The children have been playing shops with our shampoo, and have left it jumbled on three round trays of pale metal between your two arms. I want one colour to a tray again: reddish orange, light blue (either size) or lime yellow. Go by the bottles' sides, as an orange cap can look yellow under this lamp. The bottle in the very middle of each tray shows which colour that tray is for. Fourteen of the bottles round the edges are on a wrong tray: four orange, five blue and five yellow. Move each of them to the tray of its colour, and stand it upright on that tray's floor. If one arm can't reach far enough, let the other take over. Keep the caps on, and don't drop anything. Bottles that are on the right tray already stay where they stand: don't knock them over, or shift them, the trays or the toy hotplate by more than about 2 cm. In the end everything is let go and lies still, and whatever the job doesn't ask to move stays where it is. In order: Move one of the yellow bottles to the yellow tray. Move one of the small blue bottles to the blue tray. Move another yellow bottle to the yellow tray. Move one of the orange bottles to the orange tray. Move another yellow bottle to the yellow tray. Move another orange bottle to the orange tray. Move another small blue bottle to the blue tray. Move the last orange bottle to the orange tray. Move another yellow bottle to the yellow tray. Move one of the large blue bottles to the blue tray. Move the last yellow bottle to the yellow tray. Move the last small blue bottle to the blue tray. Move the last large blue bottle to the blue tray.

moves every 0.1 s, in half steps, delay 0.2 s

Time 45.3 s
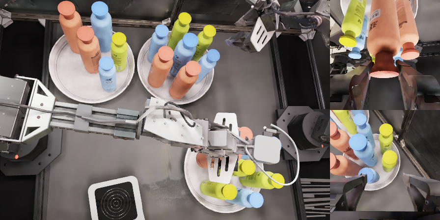C573 R573649347452583529448500415065 L569648261563577490516500599037

L424512540502492502490
L422516546502492502490
L423518548500490502490
L423520548500490504490
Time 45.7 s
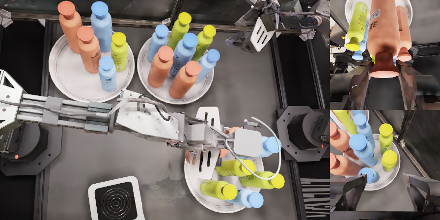C573 R573649347452583529448500415065 L557645264564576491514500599037

L424524546502490506490
L424524544502490506490
L424526544502490506490
L424528546502490506490
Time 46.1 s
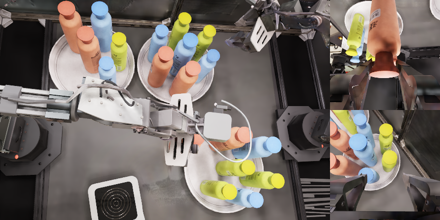C573 R573649347452583529448500415065 L543644271565575494509500600037

L424530544502488506490
L424532544502488508490
L424532544500486508490
L424534544499486510490
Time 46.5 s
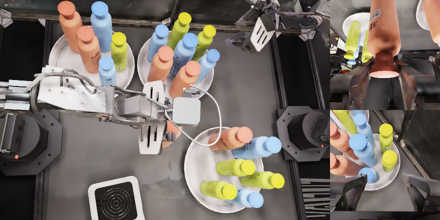C573 R573649347452583529448500415065 L530643277567574498503500600037

L424536546501484510490
L426536544501484510490
L426536544499484510490
L428536544499482510490
